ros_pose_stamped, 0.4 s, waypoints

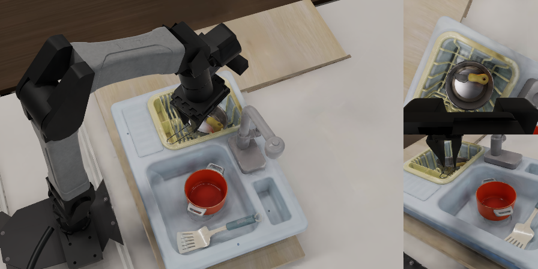R 284 87 102, 17 9 -98, 44 -90 -1, 26. Camera 100 -484 1041, 18 49 -85, 94 -35 0
pose: {position: {x: 0.2837, y: 0.0868, z: 0.1021}, orientation: {x: -0.970, y: -0.224, z: -0.091, w: 0.025}}
gripper: {position: 0.0256}

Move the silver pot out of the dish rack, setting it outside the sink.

pose: {position: {x: 0.2770, y: 0.0844, z: 0.0921}, orientation: {x: -0.970, y: -0.228, z: -0.077, w: 0.023}}
gripper: {position: 0.0269}
